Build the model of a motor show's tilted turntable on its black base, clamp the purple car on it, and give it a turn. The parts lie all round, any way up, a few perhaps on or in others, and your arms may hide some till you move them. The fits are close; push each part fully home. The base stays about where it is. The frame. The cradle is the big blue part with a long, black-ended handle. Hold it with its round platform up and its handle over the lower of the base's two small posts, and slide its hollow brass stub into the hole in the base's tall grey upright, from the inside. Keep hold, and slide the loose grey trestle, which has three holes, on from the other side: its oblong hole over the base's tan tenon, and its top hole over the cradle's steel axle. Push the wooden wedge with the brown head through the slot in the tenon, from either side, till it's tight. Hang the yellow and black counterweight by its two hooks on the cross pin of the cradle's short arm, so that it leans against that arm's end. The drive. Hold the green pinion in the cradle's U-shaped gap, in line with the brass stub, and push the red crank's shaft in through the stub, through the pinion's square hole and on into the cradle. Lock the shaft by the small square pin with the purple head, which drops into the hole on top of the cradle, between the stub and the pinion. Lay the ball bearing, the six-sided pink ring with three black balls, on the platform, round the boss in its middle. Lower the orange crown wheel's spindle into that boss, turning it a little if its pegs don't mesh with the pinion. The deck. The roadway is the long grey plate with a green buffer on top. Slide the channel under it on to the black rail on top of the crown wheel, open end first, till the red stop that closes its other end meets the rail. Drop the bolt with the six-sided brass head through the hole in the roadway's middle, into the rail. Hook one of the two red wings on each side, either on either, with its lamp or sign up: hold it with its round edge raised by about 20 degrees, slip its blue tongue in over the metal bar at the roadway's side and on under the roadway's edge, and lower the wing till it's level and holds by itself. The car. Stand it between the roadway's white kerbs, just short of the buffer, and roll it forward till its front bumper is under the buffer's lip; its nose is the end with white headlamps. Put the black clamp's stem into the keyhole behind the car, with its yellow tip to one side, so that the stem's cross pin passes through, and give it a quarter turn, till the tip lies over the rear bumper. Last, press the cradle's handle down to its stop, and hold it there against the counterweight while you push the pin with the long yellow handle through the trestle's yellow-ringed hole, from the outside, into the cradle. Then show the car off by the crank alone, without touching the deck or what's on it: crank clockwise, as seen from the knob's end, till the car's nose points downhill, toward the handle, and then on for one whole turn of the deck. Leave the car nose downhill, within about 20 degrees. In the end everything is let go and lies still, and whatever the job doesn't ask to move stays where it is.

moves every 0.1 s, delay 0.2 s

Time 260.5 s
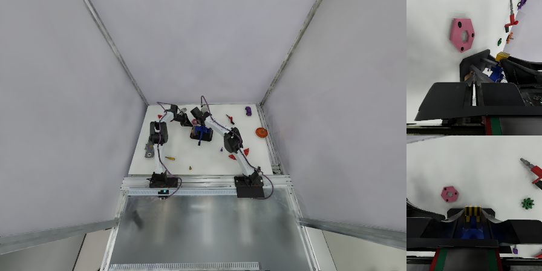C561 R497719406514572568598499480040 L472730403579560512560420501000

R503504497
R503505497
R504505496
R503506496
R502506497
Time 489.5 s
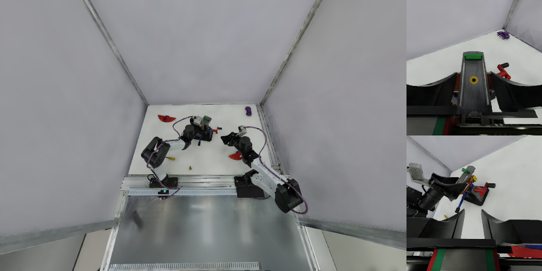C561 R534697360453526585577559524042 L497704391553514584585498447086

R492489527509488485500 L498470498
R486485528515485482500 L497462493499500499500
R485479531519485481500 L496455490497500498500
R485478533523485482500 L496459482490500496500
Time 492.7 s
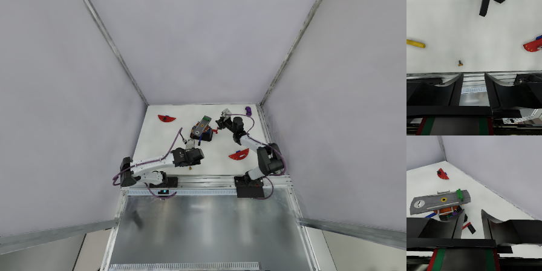C561 R523692392438515577576488564042 L481709315510587548599485506052

L477528486510487514500
L478526489511488514500
L479526492511490513500
L481521499511491510500
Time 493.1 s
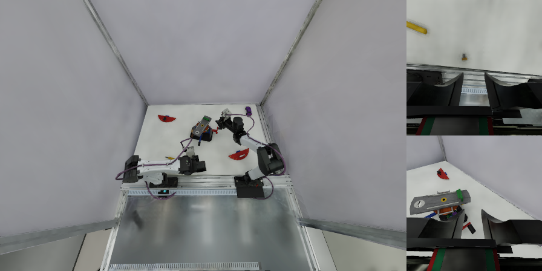C561 R523692392438515577576488564042 L478717306499587550599493513052

L482519502511493509500
L485516503511495509500
L489511505510496507500
L491510507509497506500
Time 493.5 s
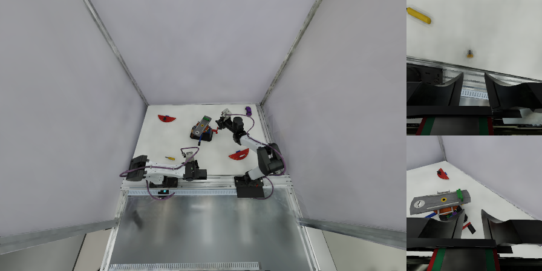C561 R523692392438515577576488564042 L475724303491585553598499519052

L491508509509498506500
L491509510508499506500
L491510510508500507500
L491510510508500506500
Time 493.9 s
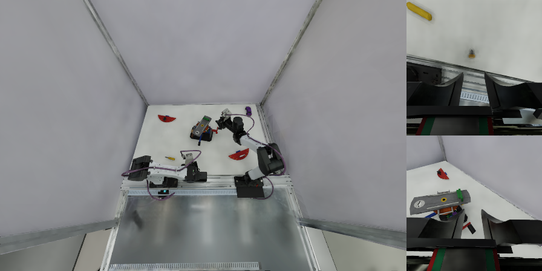C561 R523692392438515577576488564042 L474727302488583554598499522052

L492509510508500506500
L492506509508500506500
L493503509507500506500
L492502509507500506500
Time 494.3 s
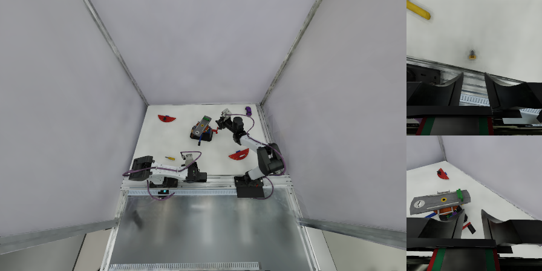C561 R523692392438515577576488564042 L474730302488583555598499522052

L492501509507500506500
L491501508507500507500
L491501508507500507500
L491500507506500507500
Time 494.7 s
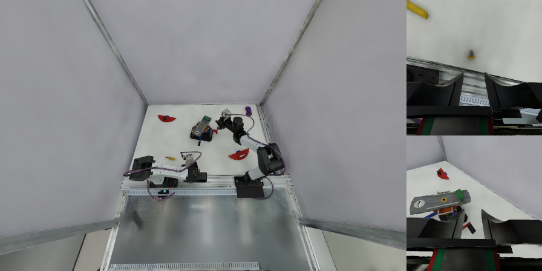C561 R523692392438515577576488564042 L474731303488583555597499522052

L492498505505500505500
L494497503503501503500
L496498502
L498499500
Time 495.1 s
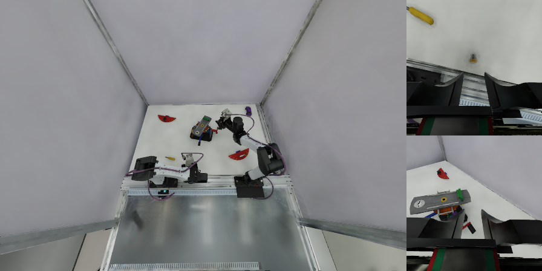C561 R523692392438515577576488564042 L472731304485579559597502523052

hold
hold
hold
hold
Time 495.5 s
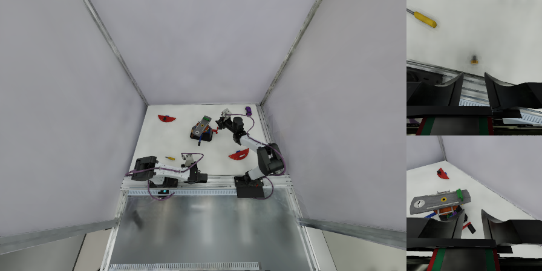C561 R523692392438515577576488564042 L472731305484578560597503522052

L500506503
L499512507
L499515510
L503515511500500497500
L506513511500500497500
L507512510501500497500
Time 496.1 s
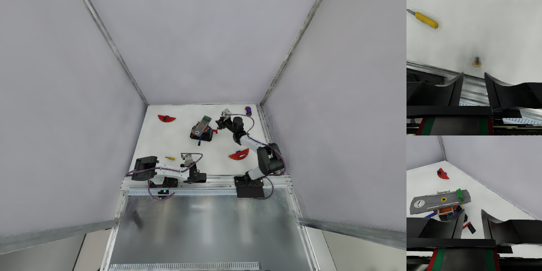C561 R523692392438515577576488564042 L469734306482578560597505522052

L508508508
L506509508
L505509508
L504509508
